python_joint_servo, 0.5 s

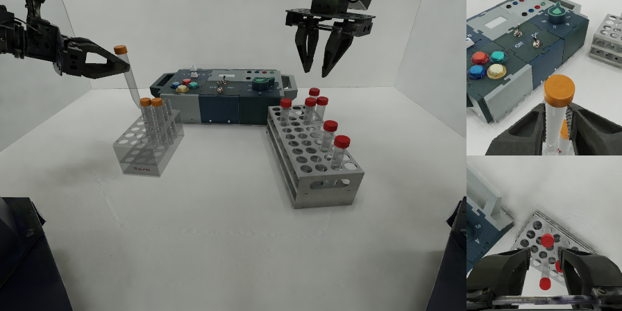R joints 22 12 14 -2 63 73, 365 -149 166, 1 1 -100, -77 -64 -1, 33. L joints 19 0 57 89 -61 -36, 326 218 190, 54 -74 -40, -81 -59 -1, 15. Camera -117 8 313, 80 2 -60, 1 -100 -2
right.servo_j([0.382, 0.212, 0.251, -0.036, 1.094, 1.277])
right.gripper.move(0.033)
left.servo_j([0.323, -0.008, 0.991, 1.559, -1.058, -0.628])
left.gripper.move(0.015)

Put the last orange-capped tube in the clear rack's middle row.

right.servo_j([0.369, 0.248, 0.272, -0.035, 1.059, 1.275])
right.gripper.move(0.032)
left.servo_j([0.329, 0.023, 1.011, 1.533, -1.057, -0.579])
left.gripper.move(0.000)
